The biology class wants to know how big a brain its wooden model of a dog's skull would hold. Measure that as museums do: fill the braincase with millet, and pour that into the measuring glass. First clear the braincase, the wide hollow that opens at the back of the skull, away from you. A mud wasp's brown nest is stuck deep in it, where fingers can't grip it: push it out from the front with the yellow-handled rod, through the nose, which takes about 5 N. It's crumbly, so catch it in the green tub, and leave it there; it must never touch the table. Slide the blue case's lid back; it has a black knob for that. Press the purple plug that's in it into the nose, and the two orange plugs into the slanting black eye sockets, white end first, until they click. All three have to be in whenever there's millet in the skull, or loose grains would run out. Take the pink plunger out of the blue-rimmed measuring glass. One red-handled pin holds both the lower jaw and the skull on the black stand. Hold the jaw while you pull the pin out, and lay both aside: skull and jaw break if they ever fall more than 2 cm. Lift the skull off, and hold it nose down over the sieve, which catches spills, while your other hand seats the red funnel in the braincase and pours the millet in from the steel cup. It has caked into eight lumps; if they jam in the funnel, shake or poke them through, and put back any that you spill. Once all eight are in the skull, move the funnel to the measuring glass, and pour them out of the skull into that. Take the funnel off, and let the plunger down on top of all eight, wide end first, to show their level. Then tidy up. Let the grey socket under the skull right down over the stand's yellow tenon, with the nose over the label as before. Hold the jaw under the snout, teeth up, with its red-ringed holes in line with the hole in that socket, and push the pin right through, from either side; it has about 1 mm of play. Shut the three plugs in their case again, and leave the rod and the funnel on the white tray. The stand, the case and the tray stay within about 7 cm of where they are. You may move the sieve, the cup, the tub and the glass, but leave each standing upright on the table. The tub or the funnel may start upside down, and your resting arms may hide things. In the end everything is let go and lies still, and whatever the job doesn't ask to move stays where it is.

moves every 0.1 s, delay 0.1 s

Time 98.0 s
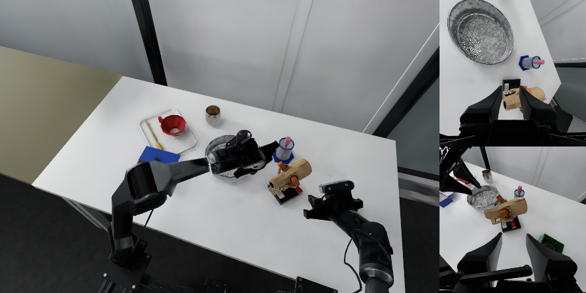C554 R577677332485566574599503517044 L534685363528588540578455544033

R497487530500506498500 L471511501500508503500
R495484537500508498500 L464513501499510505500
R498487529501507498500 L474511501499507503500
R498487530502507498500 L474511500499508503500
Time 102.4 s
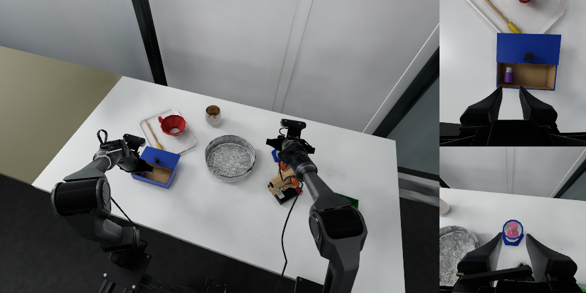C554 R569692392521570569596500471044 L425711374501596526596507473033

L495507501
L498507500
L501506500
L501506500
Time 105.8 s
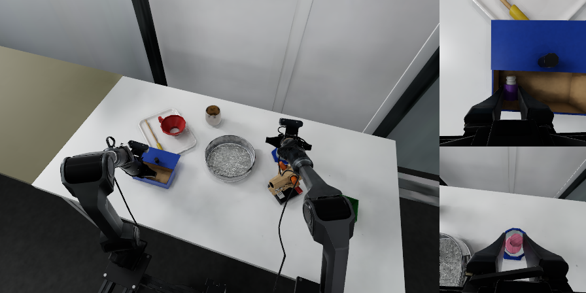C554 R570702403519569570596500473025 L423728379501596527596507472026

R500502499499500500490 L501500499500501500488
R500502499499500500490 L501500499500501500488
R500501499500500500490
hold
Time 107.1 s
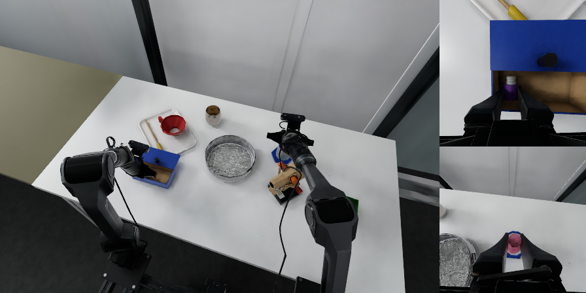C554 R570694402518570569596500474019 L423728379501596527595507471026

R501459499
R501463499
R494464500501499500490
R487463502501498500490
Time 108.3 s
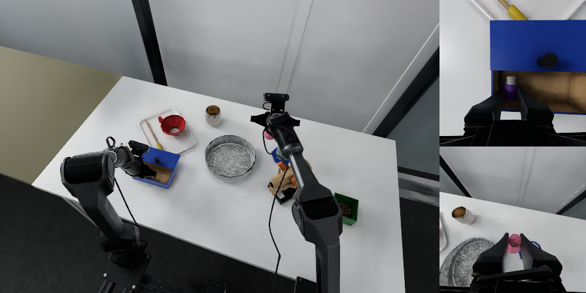C554 R552679409512570571599500483019 L423728379501596527595507471026

R486531517
R488528518503498500490
R491523516504498500490
R492518514504498500490
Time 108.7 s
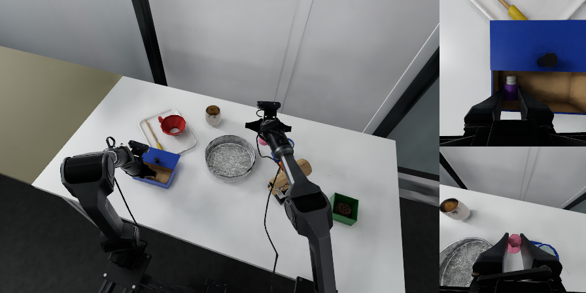C554 R549693413512572568599500484019 L423728379501596527595507471026

R493511511504498500490
R493508508504499500490
R494505506503499500490
R495505504503499500490
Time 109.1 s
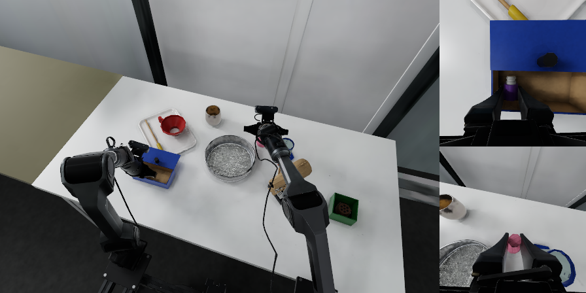C554 R549700416511571570599500484019 L423728379501596527595507471026

R495506503
R495505503
R495504503
R495502502
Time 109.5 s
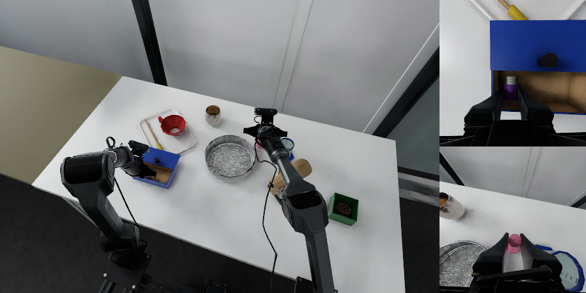C554 R549703416511570570599501484019 L423728379501596527595507471026

R495502502
R495502502
R495500502
R495500501
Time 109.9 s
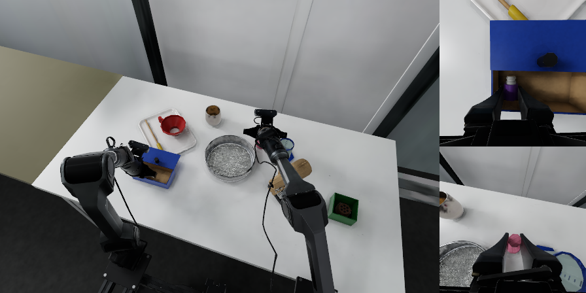C554 R549704417511570571599501484019 L423728379501596527595507471026

R495500501501499500522
R495500501501499499521
R495500501500499499514
R495499500
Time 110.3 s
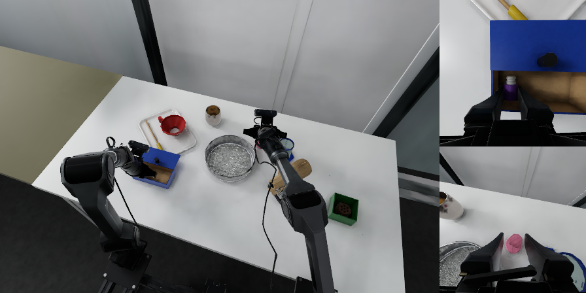C554 R549705417511570571599501484039 L423728379501596527595507471026

R496498501
R498496501
R499497501
hold
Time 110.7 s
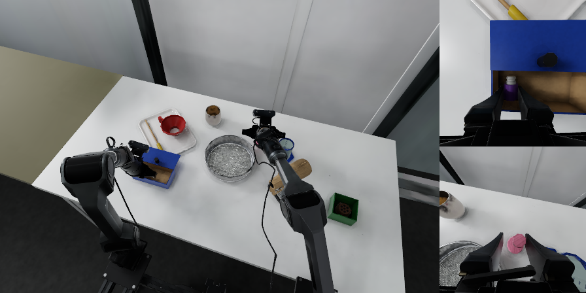C554 R547705417510569571599501485040 L423728379501596527595507471026

hold
hold
hold
hold
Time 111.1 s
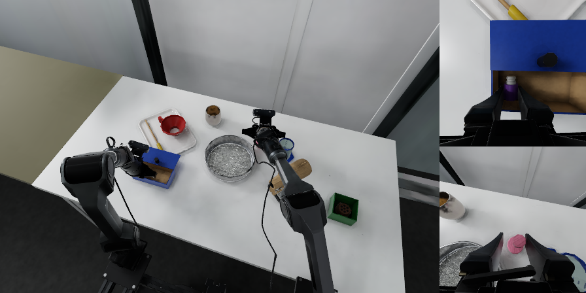C554 R547704417511569571599501484040 L423728379501596527595507471026

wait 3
R499491491 L500488500
R498482482 L500476500
R504468472502500500494 L507463494499502499490
R509453468505500500494 L513454490500504499490
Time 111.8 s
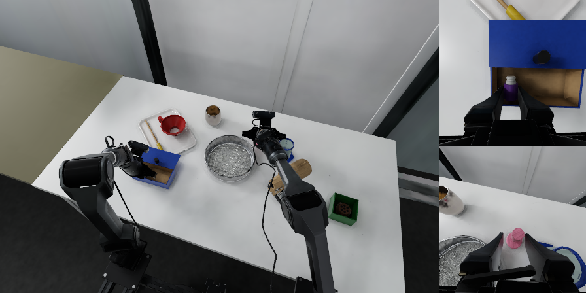C554 R548704413512571569599498485039 L424724376502597525595505470026

R520452476508500499500 L521460488501506499490
R528458485509500498500 L526470485501507499490
R536466491509501497500 L529478484501508499490
R529479495506502498500 L519485491501505499490
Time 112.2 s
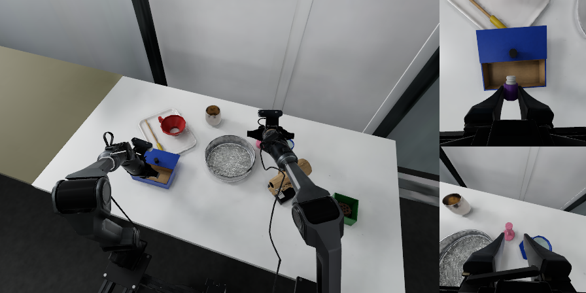C554 R552690405513567574599496486035 L432714370506597522593502463026

R530480494507501498500 L521488492501504499490
R533479492508500497500 L527488492502505499490
R539475491509500496500 L534487489502506499490
R529479494507500497500 L522489494502503499490
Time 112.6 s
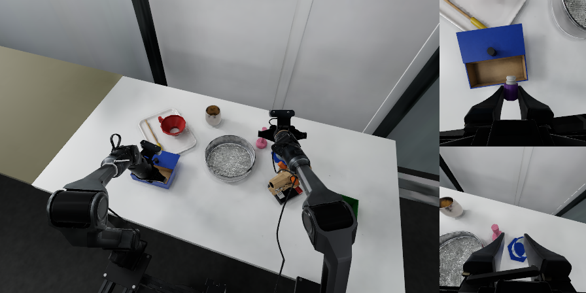C554 R562685402516562577599493485035 L441711364509598520590500456026

R529480492507500497500 L523490495501503499490
R531481488507499496500 L529490495501504499490
R538480485508498495500 L537489493501506498490
R529483490507499497500 L526489498502503498490
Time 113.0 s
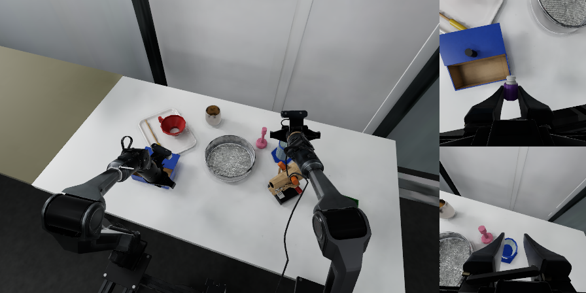C554 R572680399519556581598488485035 L451710359511598517587498450026

R528484487506498497500 L527489501503503498490
R529485482505496496500 L532488502504504498490
R535484478505495495500 L540487500504505498490
R527486484505496496500 L529488503503503498490
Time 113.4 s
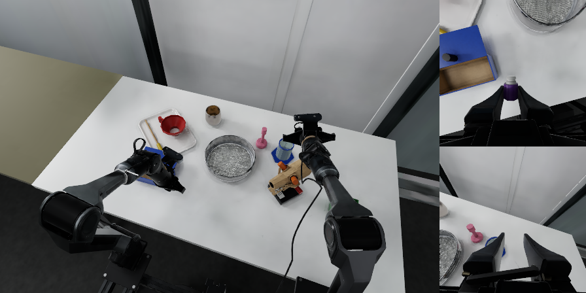C554 R582676394519551584598483488035 L460709355513598515583497445026

R523489479505495496500 L531490503502503497490
R522492473505493496500 L536491502502504497490
R525493467506492494500 L543491500502505497490
R522497463506491493500 L545491501502505497490
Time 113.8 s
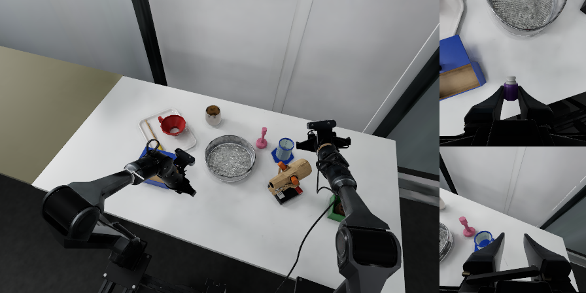C554 R590674387517546587597478493035 L471708352516598513580495440026

R516501460505490493500 L545491502501504497490
R512504459505491495500 L546491501501505497490
R507501472505494498500 L533492503502503497490
R501504472503493498500 L533492503502503497490
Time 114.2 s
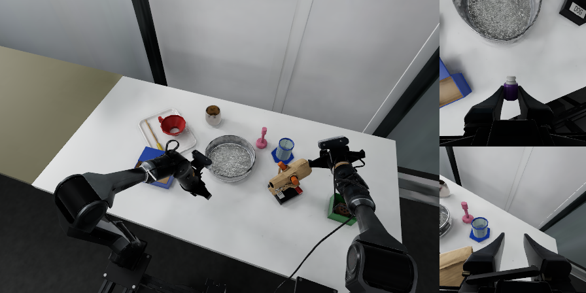C554 R596675374511542590596471502035 L484707349518598510576493435026

R497507467502491499500 L538492503502504497490
R496512460501489499500 L546491503501505496490
R497508471501492500500 L534492504502503496490
R492509472500492501500 L535492503501504496490
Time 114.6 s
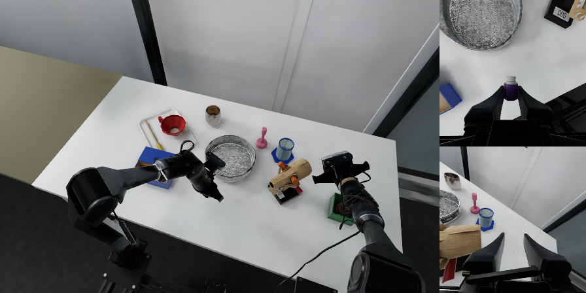C554 R595679364504542591594467511035 L494707348519598509571492430026

R489511469500492503500 L539491502501504496490
R486515463499490504500 L547490502501506496490
R489510473500493503500 L536491502501503496490
R486511474500493504500 L536490502500504496490
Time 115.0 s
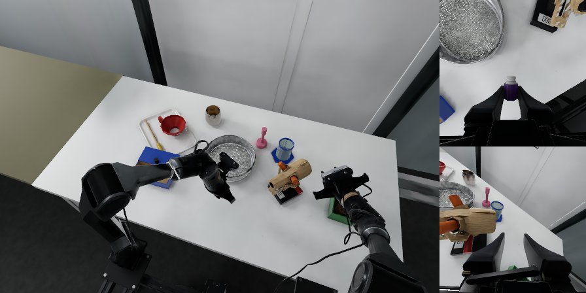C554 R592684354494544590592468521035 L505706347521598507566491426026

R483513472500492505500 L540490501499504495490
R479517467499490505500 L548489500499506495490
R483511476500493504500 L537490501500505495490
R482512479500493504500 L535488501500506495490
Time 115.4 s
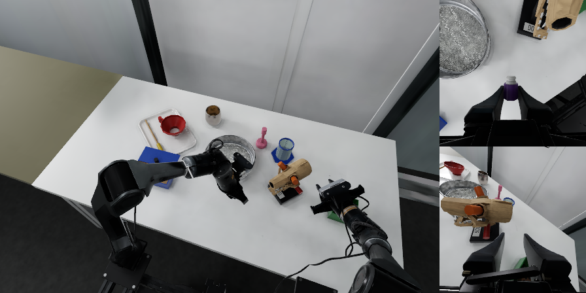C554 R587689346485545588591473530035 L516705345523597504562489423026

R481513480500493505500 L535487501500507495490
R480515480500493505500 L537486501500507495490
R482515482499494505500 L534487501500506495490
R487512487499496505500 L525489502500504496490
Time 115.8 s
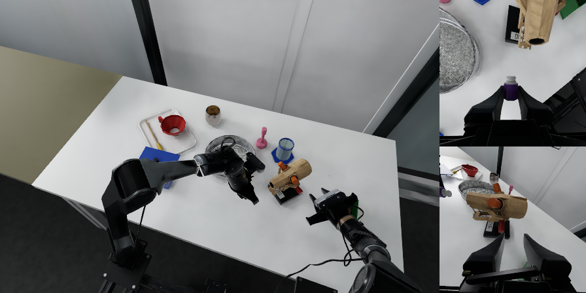C554 R581693340476545586589475538035 L525704344525597501556486418026

R491512492499498504500 L521488502500504496490
R493512496499499503500 L519488502500504496490
R494512497499499503500 L519487503501504496490
R495510499499500503500 L518488503501504496490
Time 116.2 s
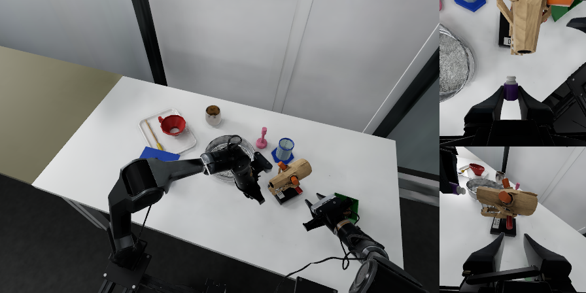C554 R579697338473547584588477542035 L530703344525597498552485416026

R494509499499500504500 L516488503501504496490
R494509499499500504500 L516489502500503496490
R494509499499500504500 L516488502500503496490
R495507499499500504500 L515489502501503496490
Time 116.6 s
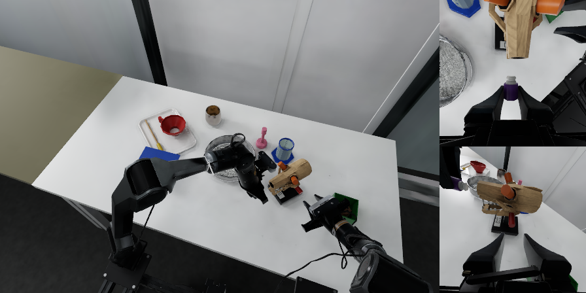C554 R578700338471548583587478543035 L533701344526597496549484414026

R496504499500501504500 L512490503501502496490
R497502499500501503500 L510491503501501496490
R497501499501501503500 L509492504501500496490
R497501498500501503500 L508492504501500496490
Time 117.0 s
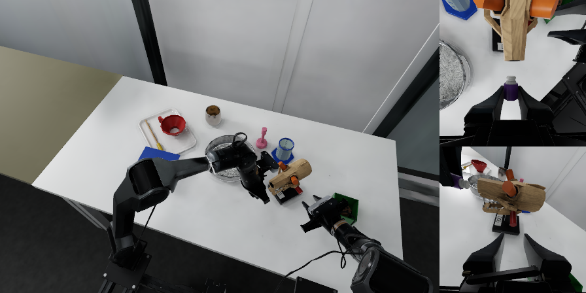C554 R578702338471548582587478544035 L534701343526596495547483413026

R497500498500501504500 L508491504501500496490
R497500498500502504500 L507493504501500497490
R498500499500501503500 L505495504
L503498502
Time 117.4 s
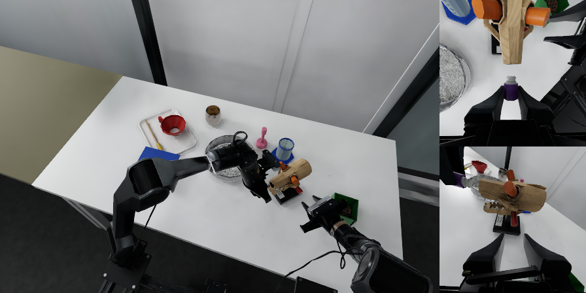C554 R577702338470548583587479544035 L536699344529596496546482413026

hold
hold
hold
L506501502501497499490
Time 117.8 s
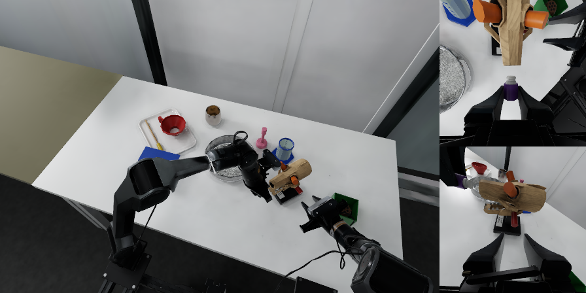C554 R577702338470547583588480543035 L536699344529596496546482413026

L513501503501495498490
L514501506501495498490
L513501506501496498490
L510501506
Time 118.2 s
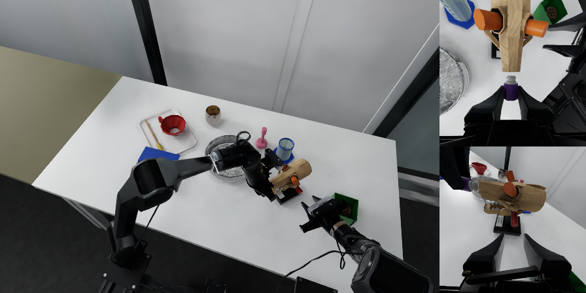C554 R577702338470547583588480543035 L539700345531595497549481415026

L509500507
L509500506
L508499506
L504500504
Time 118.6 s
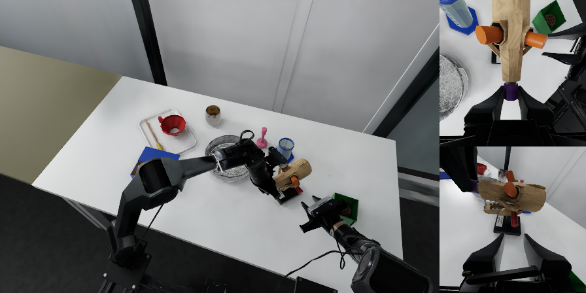C554 R577702338470547583588480543035 L543700346532595497549481415026

L504500505
L505500505
L504500505
L504501505
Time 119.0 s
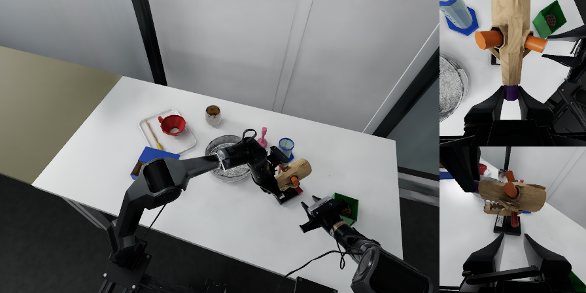C554 R577702338470547583588480543035 L544699347531595496550481416026

L504501505
L504501505
L504501505
L504501505
L504501505
L504500504
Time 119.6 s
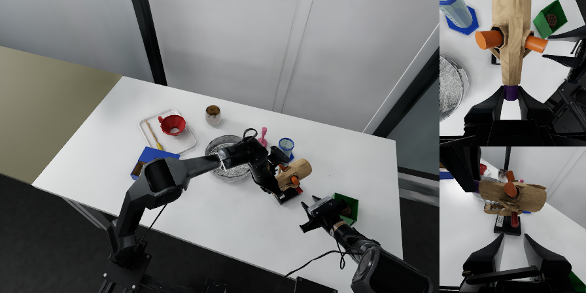C554 R577702338470547583588480543035 L544699347530595496550481416026

L504500503
L503500502
L502500502
hold
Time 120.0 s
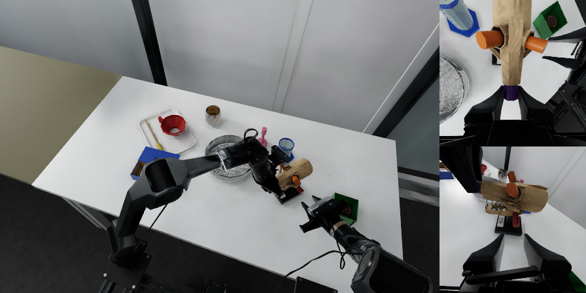C554 R577702338470547583588480543035 L545700348531595497550482415026

hold
hold
L500500500500500500517
L500500500500500500517
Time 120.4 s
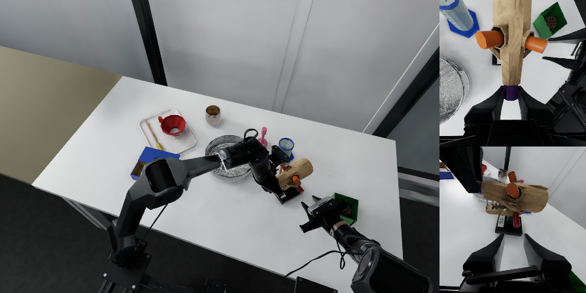C554 R577702338470547583588480543035 L545700348531595498550482415028

L499500499500500501511
L494500496499501503500
L493500495498501503500
L493500495498501503500
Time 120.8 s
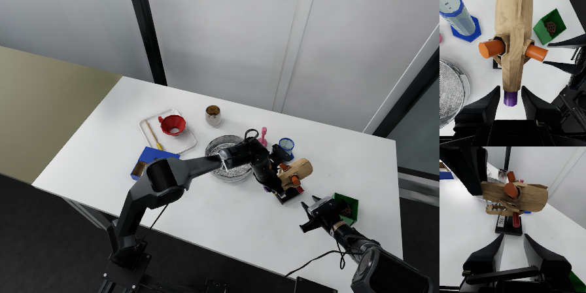C554 R577702338470547583588480543035 L547700349533594500550482415041

L495499496
L497499497
L499498499
L500498500
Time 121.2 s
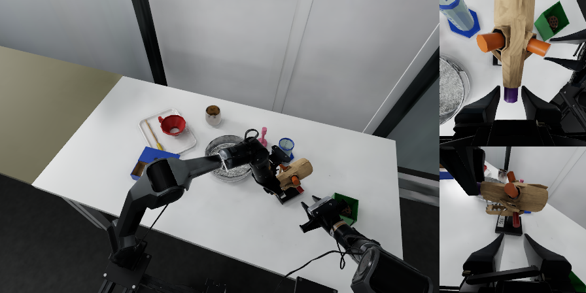C554 R577702338470547583588480543035 L545700348531595498550482415041

L500498500
L500498500
hold
hold
hold
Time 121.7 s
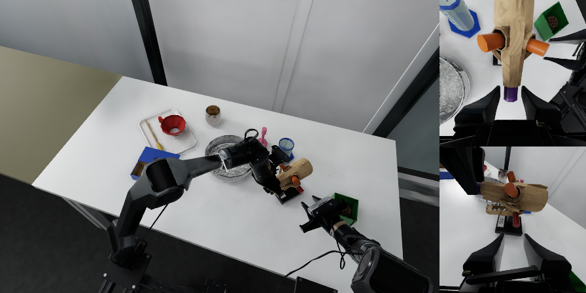C554 R577702338470547583588480543035 L545700348531595498550482415041

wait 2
L493490498
L486479497
L471472489
L459471483500500499500
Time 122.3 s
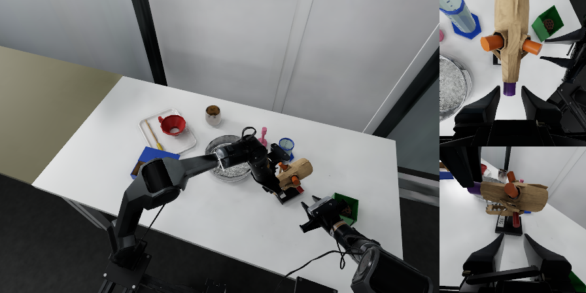C554 R577702338470547583588480543035 L543695347532595499550482415041

L463492478501499495508
L473513475503498490508
L485522478503498488500
L496530481506497485500
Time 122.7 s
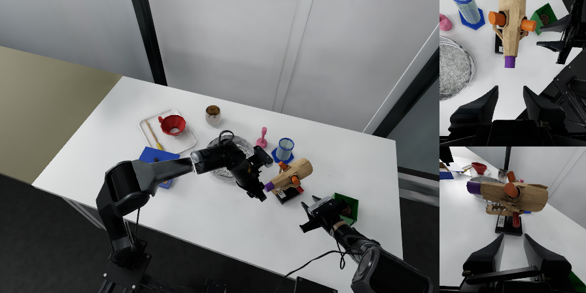C554 R577702338470547583588480543035 L530692340537593501550481416049

L504533485508496483500
L507528490507497485500
L506526495509495484500
L504527497512494482500
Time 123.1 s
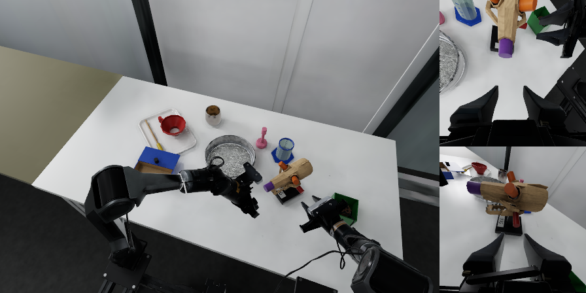C554 R577702338470547583588480543035 L529702335551586508550479416049

L501525500515494481500
L499522503516493481500
L498515508517493482500
L497511510518494483500
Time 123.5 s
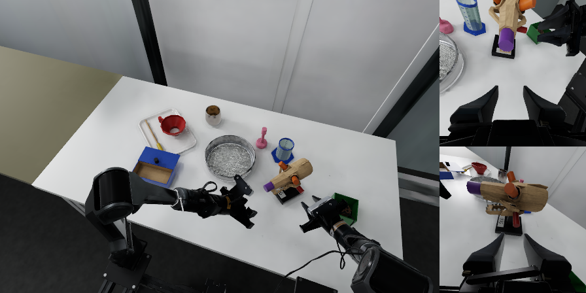C554 R577702338470547583588480543034 L529710334566572524551482416049

L499505512519495484500
L501500512519497484500
L511497515519498485500
L518495517518498486500
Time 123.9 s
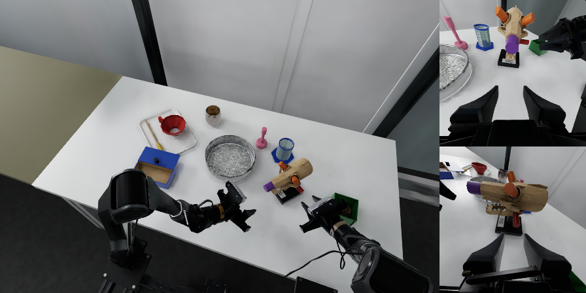C554 R577702338470547583588480543034 L529711338575552540553489416049

L517496513514499490500
L517496511510500493500
L516498509506500496500
L515500508505500497500
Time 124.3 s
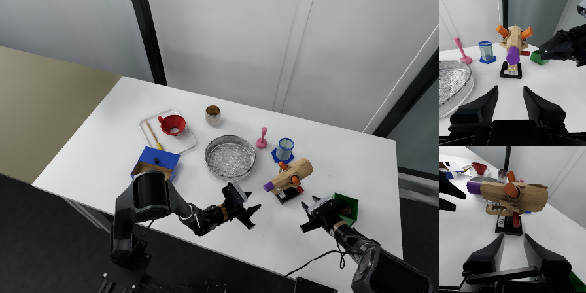C554 R577702338470547583588480543034 L534710343580538547553494415049

L513501507504501498500
L510502507503501498500
L509501507503500499500
L509501506503500499500
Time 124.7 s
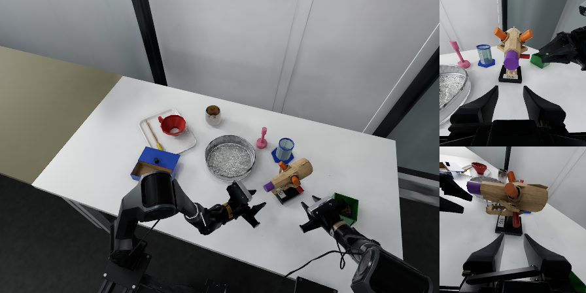C554 R577702338470547583588480543034 L538710344580535548553495415049

L509501506503500499500
L507503506
L504503505
L502502503
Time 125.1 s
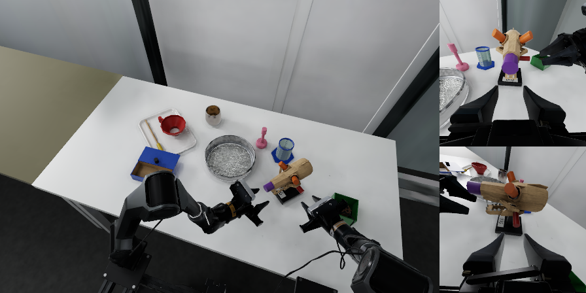C554 R577702338470547583588480543034 L541710346581534548553496415049

L501502502
L500502502
L500502502
L500502502
L501502501
hold
